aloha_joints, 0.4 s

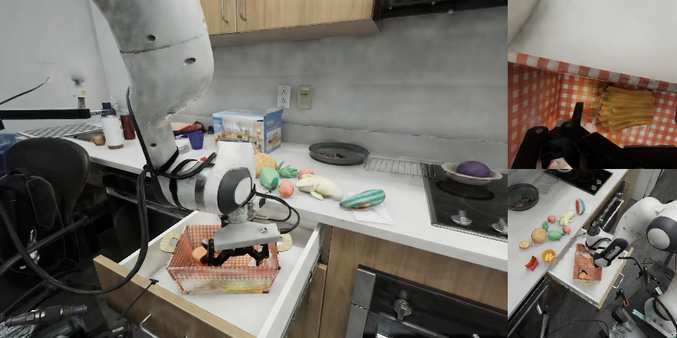R joints -11 26 15 -136 -24 157 -33, 478 50 78, -5 -4 -100, -84 54 2, 88. Camera 169 -334 556, 64 67 -36, 72 -69 -1
[-0.190, 0.459, 0.253, -2.370, -0.416, 2.745, -0.569, 1.00]

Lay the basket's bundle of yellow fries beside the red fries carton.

[-0.169, 0.510, 0.221, -2.351, -0.447, 2.800, -0.543, 1.00]
